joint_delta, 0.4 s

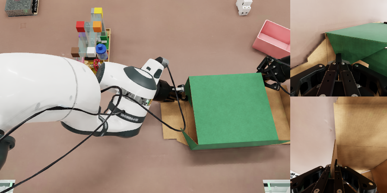R joints 46 12 -46 -148 74 129 23, 411 -402 78, 4 64 -77, -100 -4 -9, 4. L joints -66 46 5 -97 -120 156 48, 351 -160 47, 5 -78 -63, -1 -63 78, 0. Camera 20 -6 834, 40 -1 -92, -1 -100 1

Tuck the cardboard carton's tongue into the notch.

R499501501499500499500496 L500495500492497495504500
